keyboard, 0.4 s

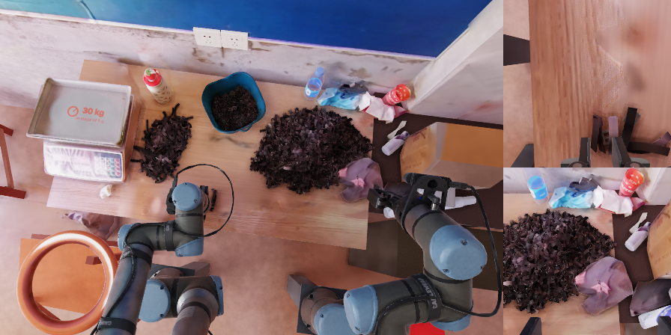R 350 829 118, 7 87 48, 99 0 -13, 87. L -165 1195 109, 1 100 0, 11 -1 99, 20. Camera 1254, 0 98 21, 100 0 0

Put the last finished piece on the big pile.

L> a2 f25
